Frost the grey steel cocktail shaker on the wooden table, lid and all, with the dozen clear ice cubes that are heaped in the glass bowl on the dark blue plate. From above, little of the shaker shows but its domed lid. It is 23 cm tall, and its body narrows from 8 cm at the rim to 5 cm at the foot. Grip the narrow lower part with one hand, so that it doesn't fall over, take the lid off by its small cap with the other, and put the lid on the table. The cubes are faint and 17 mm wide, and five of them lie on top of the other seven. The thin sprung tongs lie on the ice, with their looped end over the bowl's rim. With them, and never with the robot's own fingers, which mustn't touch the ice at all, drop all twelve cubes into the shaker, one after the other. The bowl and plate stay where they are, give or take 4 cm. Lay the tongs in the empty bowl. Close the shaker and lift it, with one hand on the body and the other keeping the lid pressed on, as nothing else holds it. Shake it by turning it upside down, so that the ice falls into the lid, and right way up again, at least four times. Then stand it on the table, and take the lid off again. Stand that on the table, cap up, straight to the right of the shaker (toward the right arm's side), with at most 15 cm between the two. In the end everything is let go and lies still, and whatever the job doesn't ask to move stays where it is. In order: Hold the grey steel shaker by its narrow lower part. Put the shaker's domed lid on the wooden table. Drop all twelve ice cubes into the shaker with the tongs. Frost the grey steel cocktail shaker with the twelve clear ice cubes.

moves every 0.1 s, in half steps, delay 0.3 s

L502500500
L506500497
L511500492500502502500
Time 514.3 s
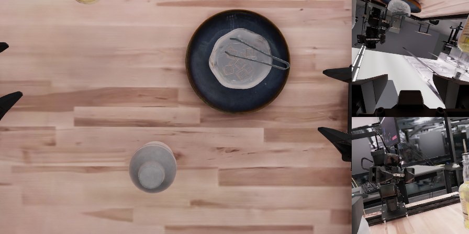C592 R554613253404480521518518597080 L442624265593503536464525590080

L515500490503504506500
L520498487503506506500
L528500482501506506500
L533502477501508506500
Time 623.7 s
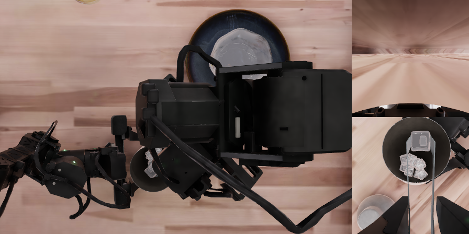C592 R504621234469589468431502572019 L496672224597525504496500600070

hold
hold
R500498500500500502504
hold
hold
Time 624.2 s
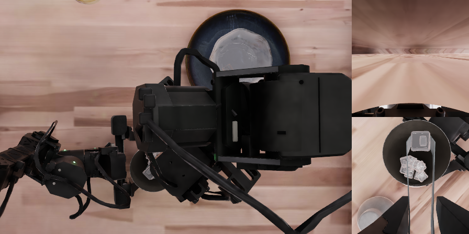C592 R504621234469589468431502573019 L496672224597525504496500600070

hold
hold
hold
hold
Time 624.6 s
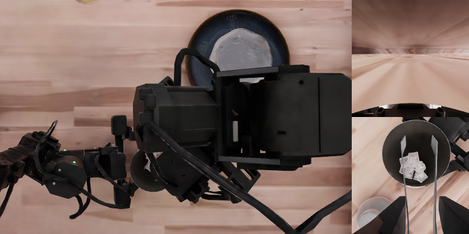C592 R504621234468589468431502573022 L496672224597525504496500600070

hold
hold
R504508516502502498500
R522528554509508491500
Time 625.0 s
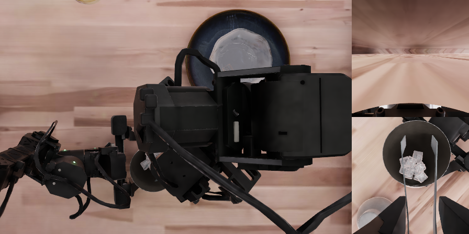C592 R504621234468589468431502572022 L496672224597525504496500600070

R546556599518514481500
R575576631524520472500
R602586639526522468500
R619584631526520466500
R624574608522516467500
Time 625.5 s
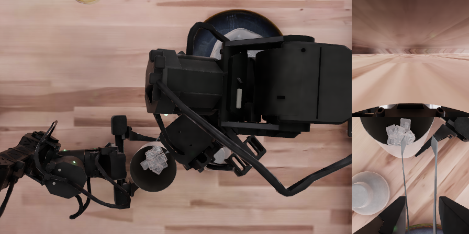C592 R510628247474594477437501577022 L496672224597525504496500600070

R608558578514512470500
R571534545507508481500
R529514518503502492500
R506502503
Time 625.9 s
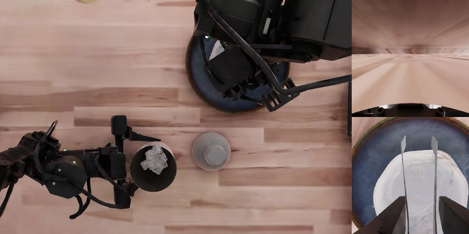C592 R533643271494600494447502585022 L496672224597525504496500600070

hold
hold
hold
R498526502
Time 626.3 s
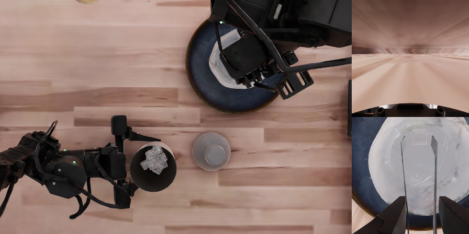C592 R539646275500600496449503586022 L496672224597525504496500600070

R497572506
R499584506
R501548504
R498512502
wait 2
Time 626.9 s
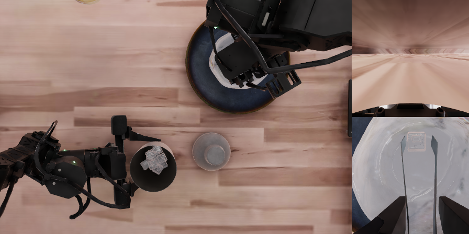C592 R539656276499600497449503586022 L496672224597525504496500600070

hold
hold
R500500498500500500494
R500500500500500500494
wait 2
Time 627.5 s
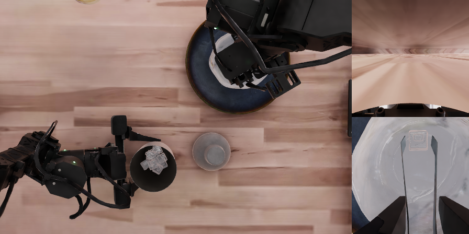C592 R539658276500600496449503586022 L496672224597525504496500600070

hold
hold
R502488500498500502500
R502476500
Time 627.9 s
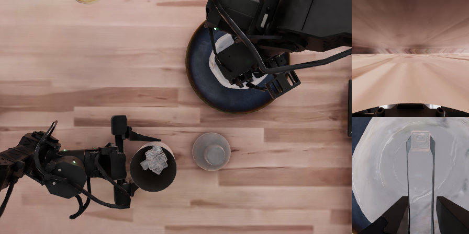C592 R539658276500600496449503586019 L496672224597525504496500600070

R502468500
R502470500498500502500
R502470502
R500470502499500504500
R502468500
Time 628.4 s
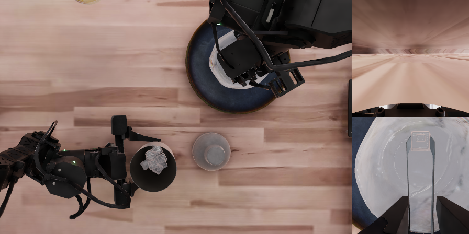C592 R540653276499600496449503586019 L496672224597525504496500600070

R500480500
R502480502497500505500
R502474502497500506500
R502468500497500506500
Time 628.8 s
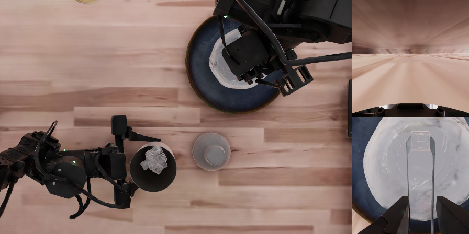C592 R540648276497600495449503586019 L496672224597525504496500600070

R502468500497500506500
R502470500497500506500
R502470502497500506500
R502470502497500506500
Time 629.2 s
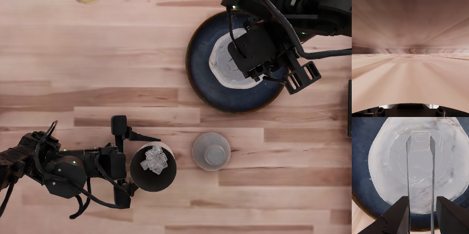C592 R540643276493600493449503586019 L496672224597525504496500600070

R502480502
R502492500
hold
hold
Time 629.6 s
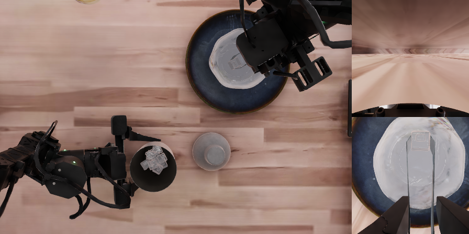C592 R540637276489599490449503586019 L496672224597525504496500600070

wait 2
R487494492498498502500
R454482472497494508500
R411468442492490517500
R382456408489486524500
R374448376485482524500
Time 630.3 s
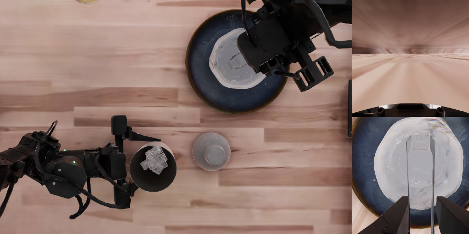C592 R538635275488599490448502585019 L496672224597525504496500600070

R383446357481480523500
R405450356481480521500
R434460372482482517500
R462474416489490510500
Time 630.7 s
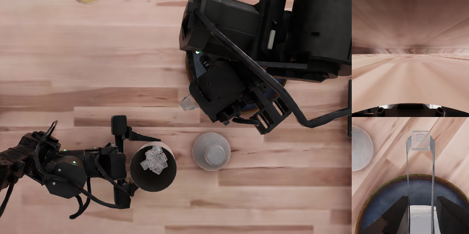C592 R516627255475595480439500579019 L496672224597525504496500600070

R485490466494496503500
R495498495
hold
hold
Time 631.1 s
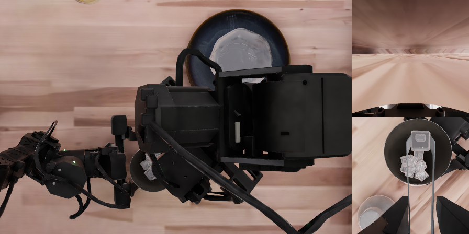C592 R504621233469589468431502572019 L496672224597525504496500600070

hold
hold
R500500502500500500504
hold
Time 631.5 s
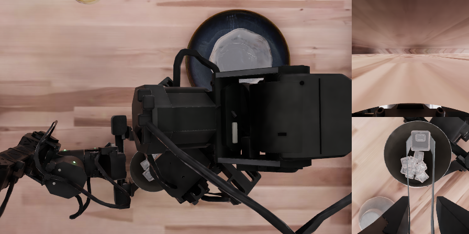C592 R504621233469589468431502573019 L496672224597525504496500600070

hold
hold
hold
hold
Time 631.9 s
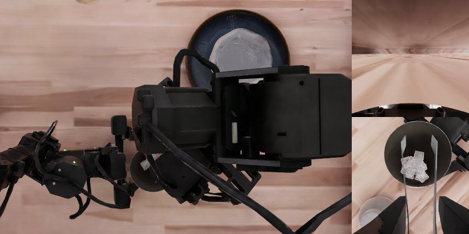C592 R504621233469589468431502572022 L496672224597525504496500600070

hold
hold
hold
R502500502500502500500
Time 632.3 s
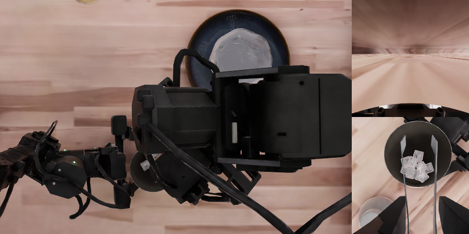C592 R504621233469589468431502572022 L496672224597525504496500600070

R505506507502508500500
R507510519502516500500
R512514529502524500500
R517518538502532498500
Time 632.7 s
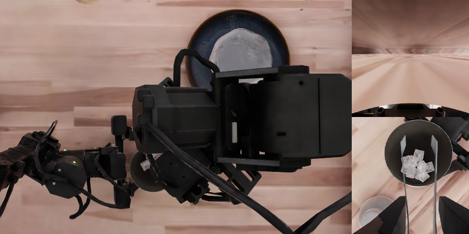C592 R504621233469590468431502573022 L496672224597525504496500600070

R522524543504538497500
R529528548504542499500
R536534554502546502500
R542540557502550502500
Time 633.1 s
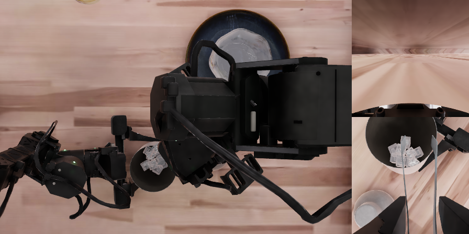C592 R507624239465590476445502584022 L496672224597525504496500600070

R548544556501552504500
R552546557501554506500
R556548557501554508500
R560550552499554508500
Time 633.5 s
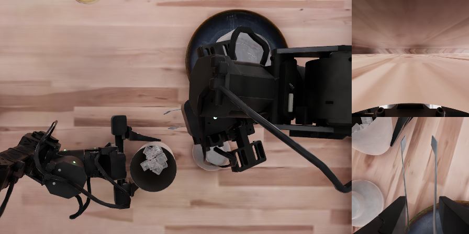C592 R513630249460591488471500596022 L496672224597525504496500600070

R562552550499552508500
R561550546499550510500
R558548542499546510500
R554546537499542510500
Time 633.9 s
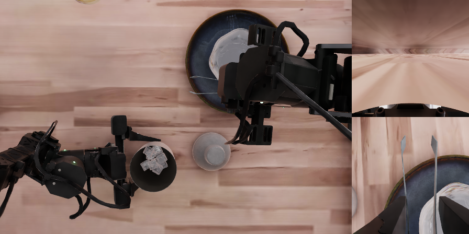C592 R526641261455589507512498599022 L496672224597525504496500600070

R549540530499534510500
R540532523501528510500
R529522516501520506500
R518512510501512504500
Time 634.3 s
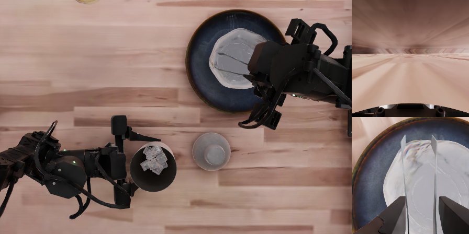C592 R538650268453586521541500591022 L496672224597525504496500600070

R507504505500506502500
hold
hold
hold
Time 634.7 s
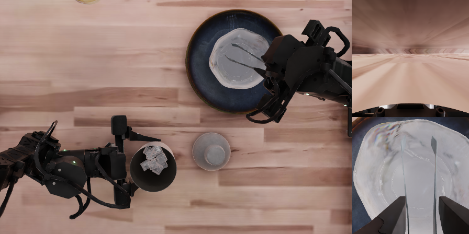C592 R543654271453584528552501585022 L496672224597525504496500600070

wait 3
R500508498
R500516498
R500520500
R500520500
R500516500498502500500
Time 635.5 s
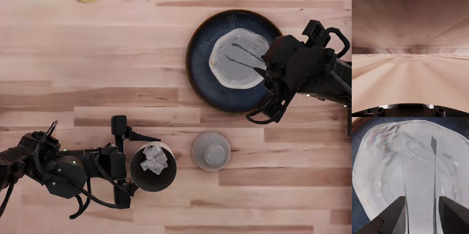C592 R543655271453584528553501585022 L496672224597525504496500600070

R500514500
R502514500
R502514500
R502512500
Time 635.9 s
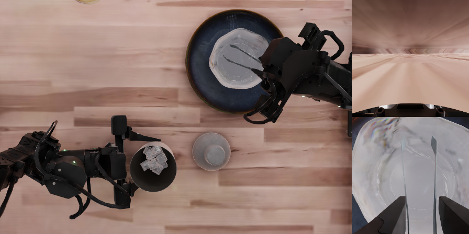C592 R543658271453584528553501585022 L496672224597525504496500600070

R500510500
R500510500
R500508498
R502510500
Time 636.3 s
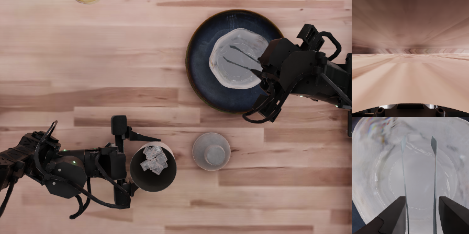C592 R543660271453584528553502584022 L496672224597525504496500600070

R502510500
R502510500
R500510500
R500510500
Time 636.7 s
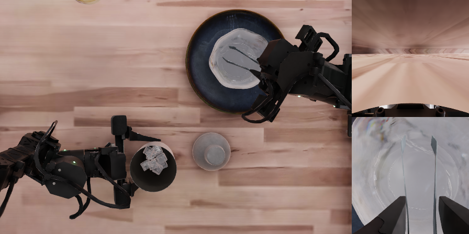C592 R543662271453584528553502584022 L496672224597525504496500600070

R500510500
R502510500
R502508500
R502504500
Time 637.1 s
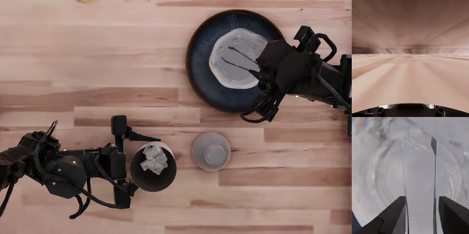C592 R543663271453584528554502584022 L496672224597525504496500600070

hold
hold
hold
R500502500498500498514
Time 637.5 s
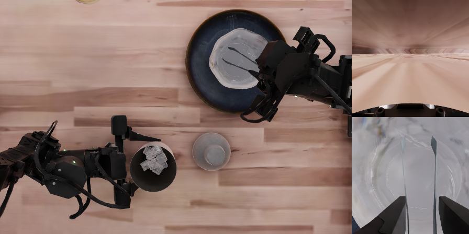C592 R543664271453584528554502584022 L496672224597525504496500600070

R500502500498500498514
R500500500500500500509
hold
hold
hold
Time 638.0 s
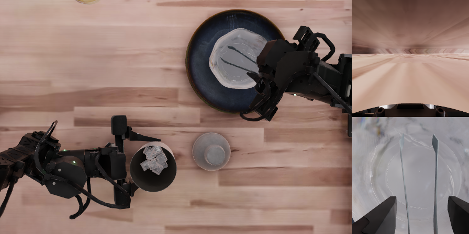C592 R543664271453584527554502584035 L496672224597525504496500600070

hold
R504490497
R509478495
R509470495
R509470495
R507470495
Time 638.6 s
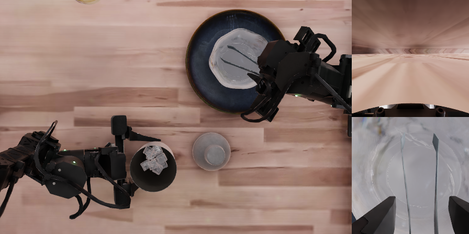C592 R544663271453584527553502585036 L496672224597525504496500600070

R509472493
R509470495
R507476495
R502474498500500500540
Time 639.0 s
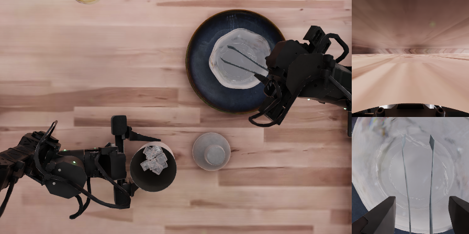C592 R546658270453584527553502585036 L496672224597525504496500600070

R500472500500500500540
R500474500500500502531
R500488500500500500512
hold
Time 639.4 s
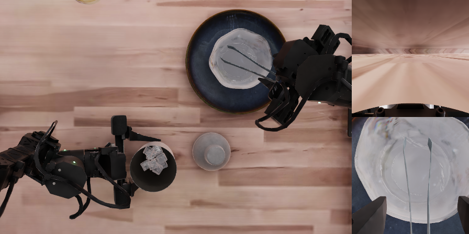C592 R547653269454584527553502585048 L496672224597525504496500600070

hold
hold
hold
R498500498
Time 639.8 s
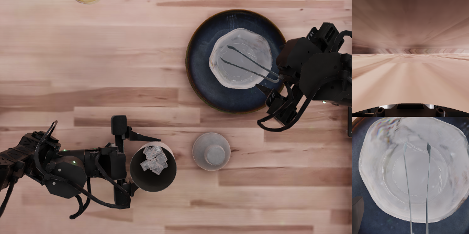C592 R547650269453584527553502585079 L496672224597525504496500600070

R491504491503496504500
R479508483505490507500
R472514474508484511500
R467516466508480515500
R466518456508476517500
R464516446509474519500
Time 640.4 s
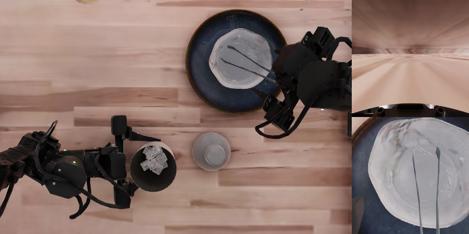C592 R544651267449582527550502587079 L496672224597525504496500600070

R467516440509474521500
R473516435509472521500
R480514432509470523500
R488510429507470523500
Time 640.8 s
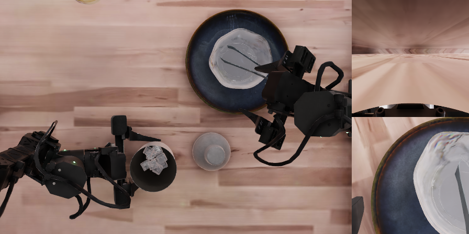C592 R537654258436573522534502594079 L496672224597525504496500600070

R494508430507472523500
R501506433505474522500
R510504440503476520500
R515500447503480518500
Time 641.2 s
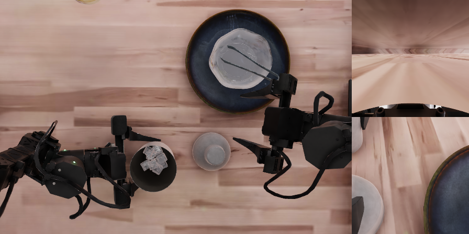C592 R533657244421561511514501599079 L496672224597525504496500600070

R514498456502482516500
R513498464502486514500
R513498476499490510500
R510500484499494506500
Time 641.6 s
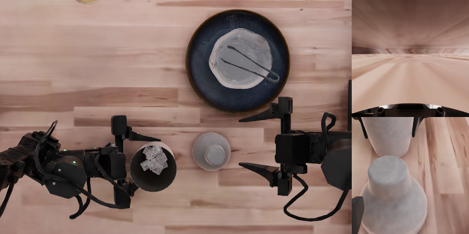C592 R535657232413549499499499600079 L496672224597525504496500600070

R503502495
hold
hold
hold
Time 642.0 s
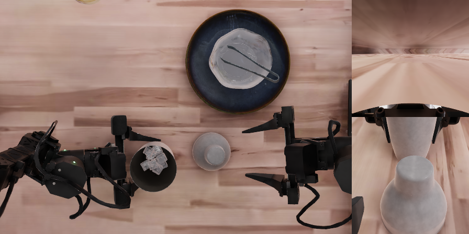C592 R537656228410543493492499600079 L496672224597525504496500600070

hold
R490506501500500502500
R480510499501500504500
R473510498501500506500
R473510496501498506500
R475508497499498506500
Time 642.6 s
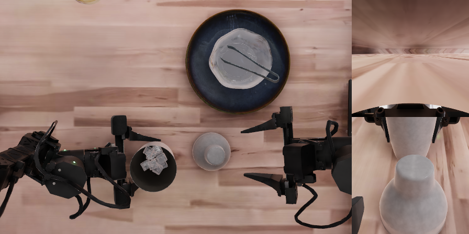C592 R535657228410542494493499600079 L496672224597525504496500600070

R477506497
R481506497499500504500
R483504496
R485504496501500504500
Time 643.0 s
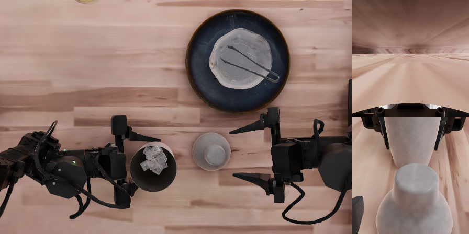C592 R530660228408539493492499600079 L496672224597525504496500600070

R486504498
R486506500501500504500
R488504498
R488502498
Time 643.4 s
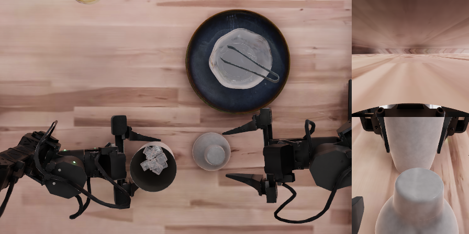C592 R528661227408538493492499600079 L496672224597525504496500600070

R490502497498500502500
R490502499
R492502499
R492502497500500502500
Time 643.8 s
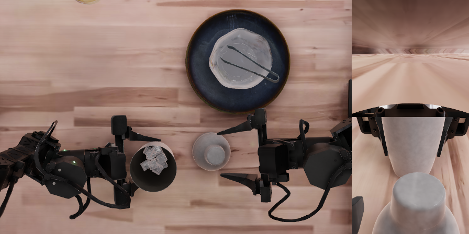C592 R525662227407536493492498600079 L496672224597525504496500600070

R492502497
R492502497501500504500
R492502499
R492500499
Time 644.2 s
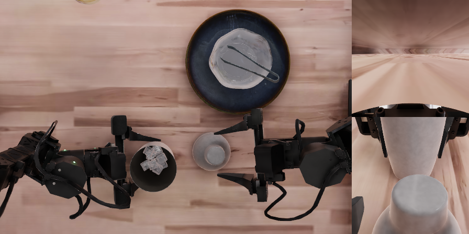C592 R523663227406535493492499600079 L496672224597525504496500600070

R492502499
R492502499498500502500
R494504497
R494502499
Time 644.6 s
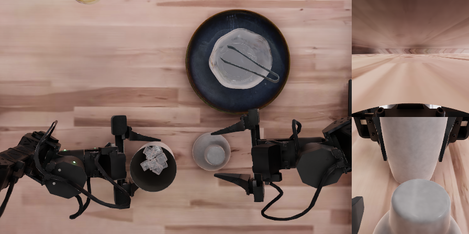C592 R522663227406533493493499600079 L496672224597525504496500600070

R496500499
hold
hold
hold
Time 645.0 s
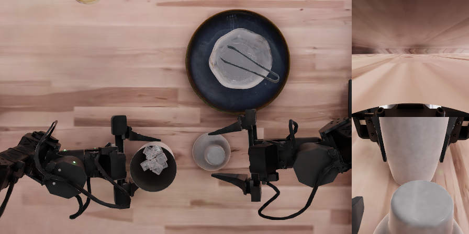C592 R521664227406532493493499600079 L496672224597525504496500600070

hold
R500498500500498502460 L500500500500500500490
R500500500500498502460
R500502500500500500460
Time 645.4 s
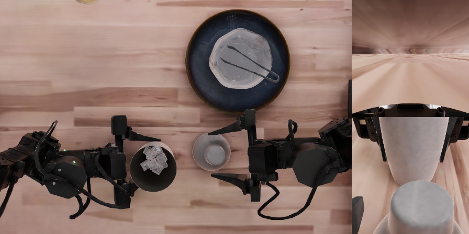C592 R521664227406533493493499600079 L496672224597525504496500600070

R500502500500500498478
R500500500500500500486
R500502500500500500486
R502502502500500500486
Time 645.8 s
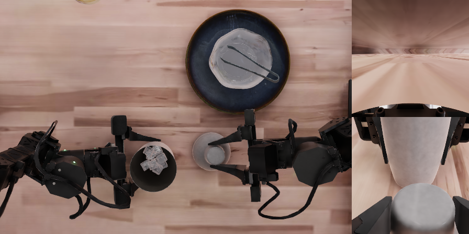C592 R520663226405532492492499600041 L496672224597525504496500600070

hold
hold
hold
hold
